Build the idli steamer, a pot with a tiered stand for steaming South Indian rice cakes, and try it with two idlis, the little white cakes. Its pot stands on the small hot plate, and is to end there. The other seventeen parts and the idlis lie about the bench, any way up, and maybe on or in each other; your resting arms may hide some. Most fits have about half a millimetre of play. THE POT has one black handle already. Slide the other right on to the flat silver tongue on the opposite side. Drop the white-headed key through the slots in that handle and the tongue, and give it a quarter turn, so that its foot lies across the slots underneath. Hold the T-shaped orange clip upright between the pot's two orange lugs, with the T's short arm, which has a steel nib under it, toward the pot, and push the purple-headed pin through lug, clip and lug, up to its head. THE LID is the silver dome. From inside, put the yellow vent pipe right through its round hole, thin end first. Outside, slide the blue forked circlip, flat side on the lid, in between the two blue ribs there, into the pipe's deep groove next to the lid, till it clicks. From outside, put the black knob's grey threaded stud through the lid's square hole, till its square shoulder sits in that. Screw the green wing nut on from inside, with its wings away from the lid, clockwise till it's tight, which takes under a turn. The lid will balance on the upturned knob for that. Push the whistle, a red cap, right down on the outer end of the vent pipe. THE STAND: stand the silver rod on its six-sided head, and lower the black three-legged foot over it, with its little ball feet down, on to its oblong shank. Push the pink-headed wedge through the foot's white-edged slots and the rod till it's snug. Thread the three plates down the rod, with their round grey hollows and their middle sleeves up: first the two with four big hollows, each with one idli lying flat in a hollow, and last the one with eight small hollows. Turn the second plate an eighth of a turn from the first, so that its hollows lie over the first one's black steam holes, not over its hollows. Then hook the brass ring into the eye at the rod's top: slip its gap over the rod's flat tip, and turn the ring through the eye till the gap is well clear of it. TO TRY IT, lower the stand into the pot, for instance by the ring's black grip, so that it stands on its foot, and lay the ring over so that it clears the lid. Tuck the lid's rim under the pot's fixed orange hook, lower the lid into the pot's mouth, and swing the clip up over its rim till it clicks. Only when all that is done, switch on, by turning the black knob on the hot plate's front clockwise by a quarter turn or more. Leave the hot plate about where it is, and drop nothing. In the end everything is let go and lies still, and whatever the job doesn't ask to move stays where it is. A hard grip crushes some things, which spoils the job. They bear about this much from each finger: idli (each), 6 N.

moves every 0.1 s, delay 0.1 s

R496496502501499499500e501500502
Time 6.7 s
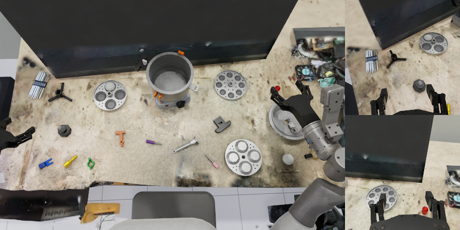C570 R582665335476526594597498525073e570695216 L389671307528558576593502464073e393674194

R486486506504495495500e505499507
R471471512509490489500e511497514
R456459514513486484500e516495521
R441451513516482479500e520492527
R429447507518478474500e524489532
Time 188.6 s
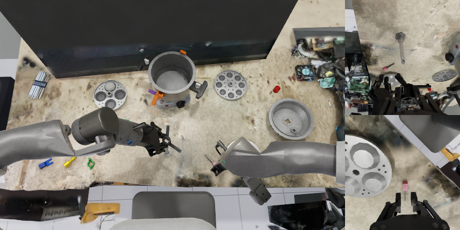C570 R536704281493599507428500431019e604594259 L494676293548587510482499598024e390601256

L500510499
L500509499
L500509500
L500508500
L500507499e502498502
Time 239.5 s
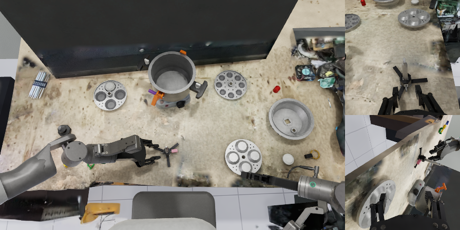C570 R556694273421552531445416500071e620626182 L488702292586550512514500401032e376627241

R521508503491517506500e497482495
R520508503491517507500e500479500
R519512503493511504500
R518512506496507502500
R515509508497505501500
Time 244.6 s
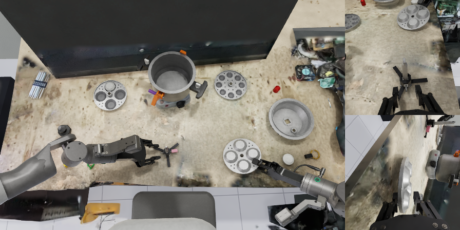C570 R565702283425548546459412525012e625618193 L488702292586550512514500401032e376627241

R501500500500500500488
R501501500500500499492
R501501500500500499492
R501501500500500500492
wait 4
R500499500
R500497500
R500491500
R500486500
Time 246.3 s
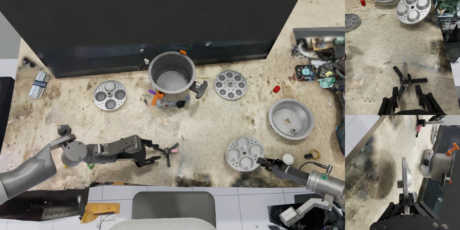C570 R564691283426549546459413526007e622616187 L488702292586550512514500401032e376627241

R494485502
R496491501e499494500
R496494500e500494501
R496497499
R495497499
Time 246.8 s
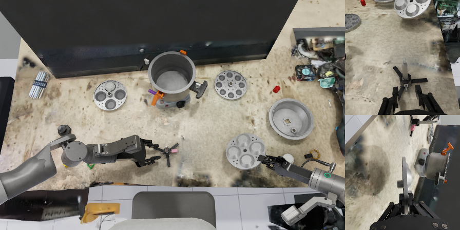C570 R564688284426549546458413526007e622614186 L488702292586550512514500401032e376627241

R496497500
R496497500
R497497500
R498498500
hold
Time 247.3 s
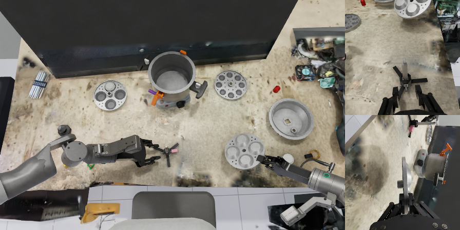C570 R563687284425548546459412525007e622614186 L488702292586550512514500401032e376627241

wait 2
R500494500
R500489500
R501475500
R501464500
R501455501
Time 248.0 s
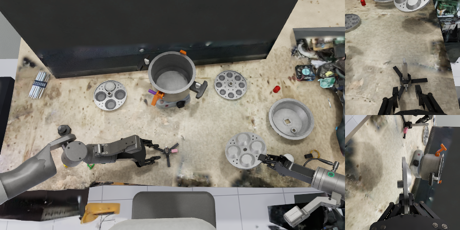C570 R562678284425548546460412526007e620613183 L488702292586550512514500401032e376627241

R502452501
R502455501
R502459501
R502472500
R502481501
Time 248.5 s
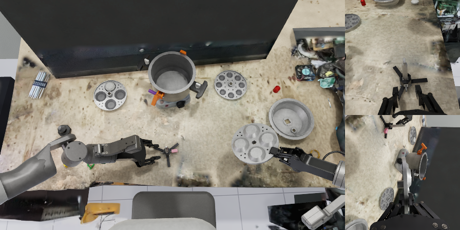C570 R562657284425548545459413526007e616610177 L488702292586550512514500401032e376627241

R501490501
R501496501
hold
hold
hold
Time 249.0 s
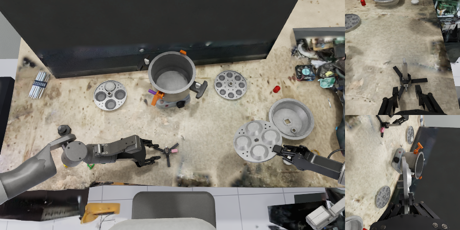C570 R562655284425548546459412525007e617614177 L488702292586550512514500401032e376627241

R500499502500501500494e500502500
R498496507499502503494e503503503
R495492515499504507494e506505508
R493489523499506510494e509506513
R493487529497508512494e511508517
R492486533495509514494e512509522
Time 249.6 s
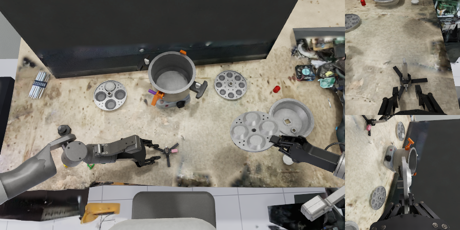C570 R559650292423539551474408531007e620616181 L488702292586550512514500401032e376627241

R491486535493509516494e513510526
R489489537490510517494e513510530
R487493537486509518494e513510534
R483498535482508518494e512509537
R480503532478507517494e510508540
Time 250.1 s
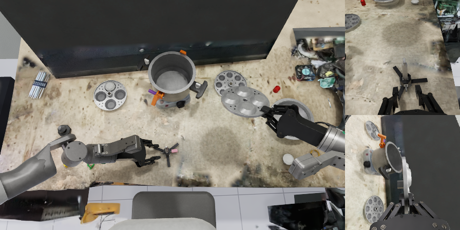C570 R552645311423526558511416553007e625620196 L488702292586550512514500401032e376627241

R475508526475505516494e508506541
R471513519473503514494e505504542
R466517512471501512494e503503542
R463518504469499511494e500501543
R461518495468496509494e498500542
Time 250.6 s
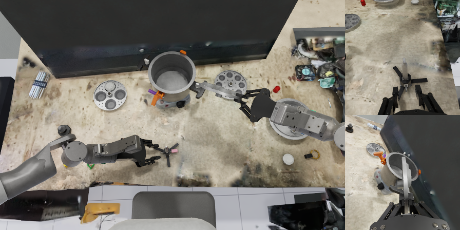C570 R536651318418534546532460586007e628622217 L488702292586550512514500401032e376627241

R460517488469495507494e496497540
R461514483470494505494e494495538
R464510478471493504494e493495535
R468507476473493503494e492495532
R473505476477493501494e491494527
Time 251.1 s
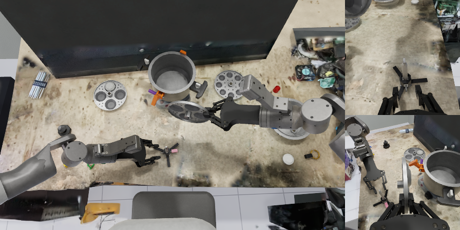C570 R516658307411542515523515596007e625621234 L488702292586550512514500401032e376627241

R478502478480493500494e492494524
R483500482484494500494e493495519
R488500488488496500494e494496514
R494500494493498500494e497498508
Re499499503
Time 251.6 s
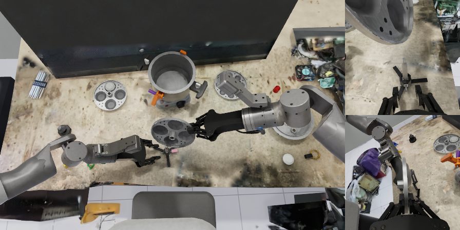C570 R508658298410543495514540590007e622619243 L488702292586550512514500401032e376627241

hold
hold
hold
hold
hold
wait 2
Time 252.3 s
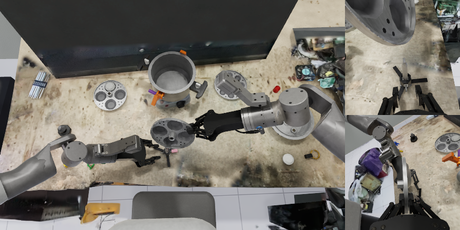C570 R508658298410543495514541590007e622619243 L488702292586550512514500401032e375627239

hold
L496488516503497498500e499500496
L483456555510489492500e494499485
L460412595520480485500e491498472
L433375609528475481500e489497462
L452417565519484489500e494498476
L443413549519485490500e495498476
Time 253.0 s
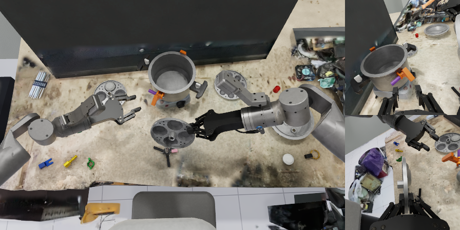C570 R508658298410543495514541590007e622619243 L469663329585522548544522413032e373626230

L431394544522484488500e495499472
L435405535520485490500e497499476
L472460511509494496500e499500490
L494492502
hold
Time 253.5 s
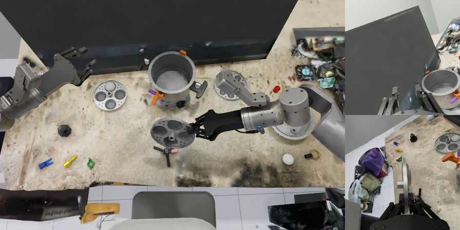C570 R508658298410543495514541590007e622619243 L448632340577499563560533427032e371626222

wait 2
L508499498501502502500e500499503
L530493490504510505500e502498513
L559487477508520510500e504494525
L581485463513528516500e507489536
L591488448517534522500e512482543
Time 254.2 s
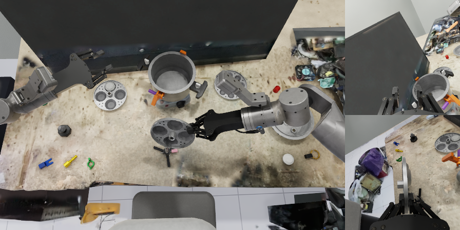C570 R508658298410543495514541590007e622619243 L469630332590506543535549420032e374622231

L590497435520537527500e517473547
L579510429523539532500e523463546
L560523431525538537500e530455542
L538533440527535541500e535449535
L516536454527531542500e538446525
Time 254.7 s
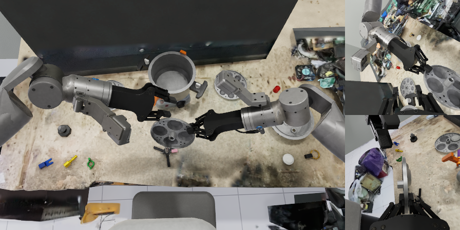C570 R508658298410543495514541590007e622619243 L503639299582557494447570452032e385605251

L498534471526526541500e539447515
L487527487525521537500e538452507
L482517498522516532500e533460501
L483510503517511524500e526470498
L490504503510506514500e516481497
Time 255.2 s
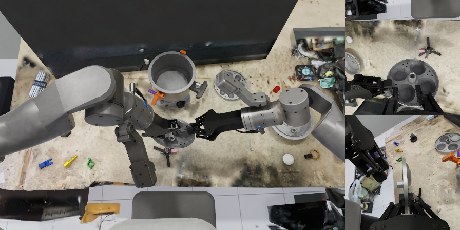C570 R508658298410543495514541590007e622619243 L497651293531595506405531501032e401585256

L496502500503502506500e507492499
hold
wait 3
L501502500
L501504500
L501506501
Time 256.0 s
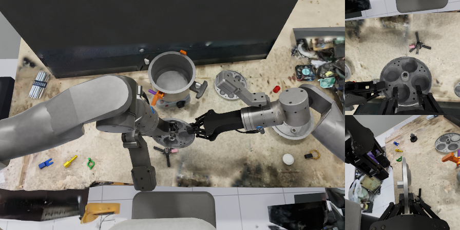C570 R508658298410543495514541590007e622619243 L496652293526596508403526503032e405581256

L501506500e506489494
L502506499e507487492
L500504500
L501505500
L501505500
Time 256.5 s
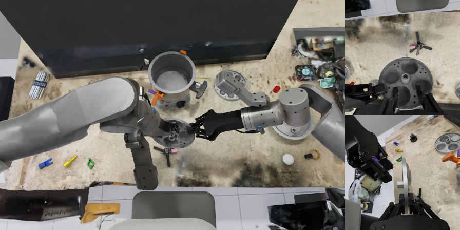C570 R508658298410543495514541590007e622619243 L497655293526596508403526503032e407578254

L501505499e504494496
L501505499e505492496
L500504500
L501505499
L502505499
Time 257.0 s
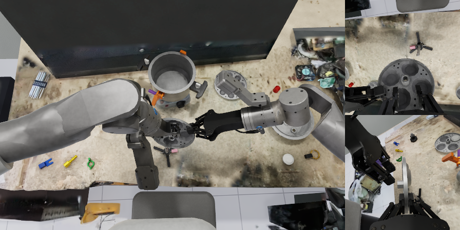C570 R508658298410543495514541590007e622619243 L498657294526596508403526503032e408577254

L501505499
L500503499
hold
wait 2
L501503500
L502506501
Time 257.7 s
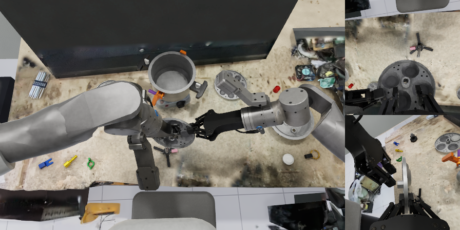C570 R508658298410543495514541590007e622619243 L498658293526596508404526503032e409577255

L502507501
L502506500
L501506500
L501506500
L501505500
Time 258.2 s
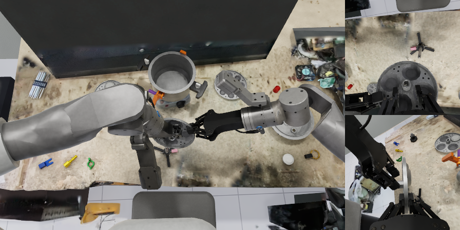C570 R508658298410543495514541590007e622619243 L499661294526596508404526503032e409577256

L501504500
L501503499
L501504499
L501504500
L501505500
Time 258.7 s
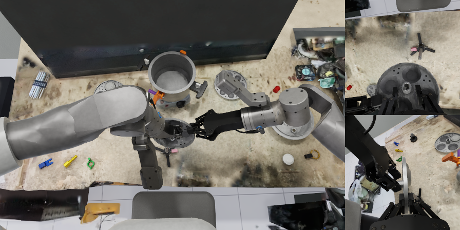C570 R508658298410543495514541590007e622619243 L499663294526596508403526503032e410578257

L501505500
L501505500
L501504500
L501504499
L501504499
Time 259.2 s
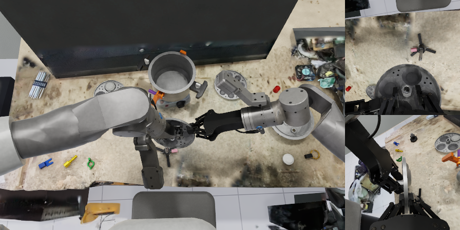C570 R508658298410543495514541590007e622619243 L500665294526596508404526503032e411578258

L501503500
hold
hold
hold
L500500500500500500469
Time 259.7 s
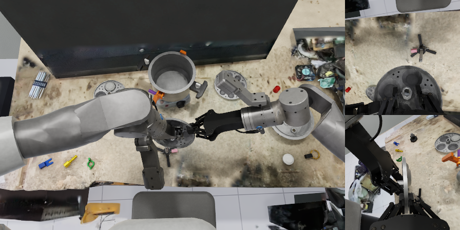C570 R508658298410543495514541590007e622619243 L500665294526596508403526503032e411578258

L500500500500500500469
L500500500500500500481
L500500500500500500483
L500500500500500500483
L500500500500500500483
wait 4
R500500500500500500514
R500500500500500500510
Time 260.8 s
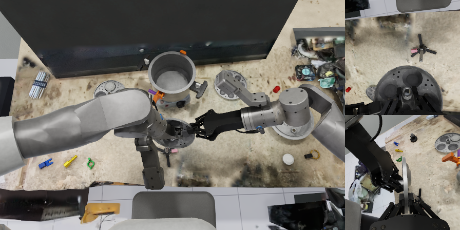C570 R508658298410543495514541590008e622619243 L500665294526596508404526503018e411578258

R500500500500500500507
hold
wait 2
R504498500
R508496500
R513495502
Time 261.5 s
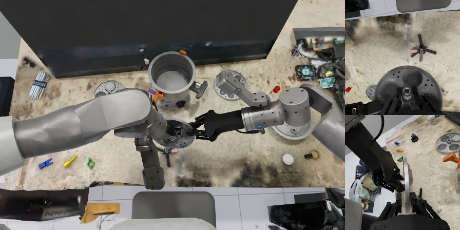C570 R509657298410543494514541590016e622619243 L500665294526596507404526503018e411578258

R514495503
R512495503
R510496503
R508496502
R506497502
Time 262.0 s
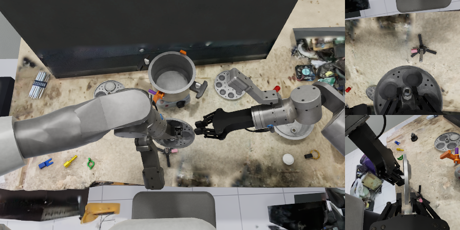C570 R514655298410543494514541590016e623618240 L500665294526596507404526503018e411578258

R506498502
R507498502
R508497502
R506498502
R504499502
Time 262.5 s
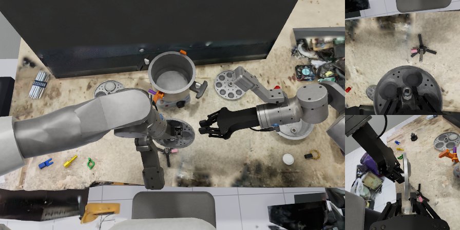C570 R517654298410543494514541590016e624618238 L500665294526596507404526503018e411578258

R502500502
R502500502
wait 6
L501501499498498498490e497503501
L503505495491492493490e491511505
L506510490481485487490e482524509
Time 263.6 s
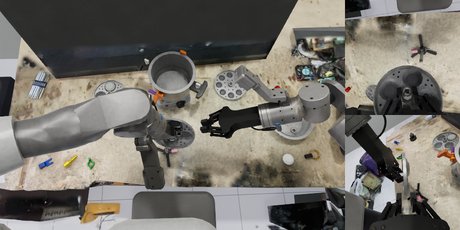C570 R517654299410543495514541590016e624618238 L501666293530595504405530497018e408582259

L507514489473478483490e475535512
L506516492467472481490e470544510
L502517496463467481490e467549505
L497518501462465482490e467551499
L492520505462466484490e469549492
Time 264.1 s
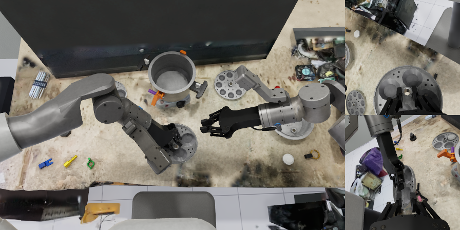C570 R517654299410543495514541590016e624618238 L503673289565573477436536432018e396600261

L487523507464468487490e473544488
L484524508468472491490e478537486
L485521507475478494490e484527487
L490513505486487496490e490516491
L495506502495495499490e496506496
